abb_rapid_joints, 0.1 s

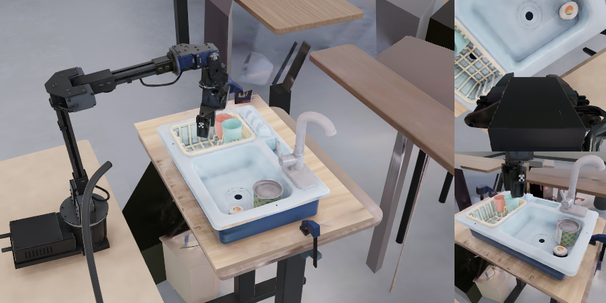R joints 1 -9 0 -1 98 35, 277 -14 208, -11 -1 -99, -57 -82 8, 40. Camera -61 -873 824, 33 73 -60, 91 -42 -1
MoveAbsJ [0.7,-8.7,-0.3,-0.8,98.4,35.4], vmax, fine, tool0;
g_MoveTo 40.3;

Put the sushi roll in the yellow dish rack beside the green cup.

MoveAbsJ [-3.5,-7.6,0.8,0.0,96.5,41.3], vmax, fine, tool0;
g_MoveTo 39.8;
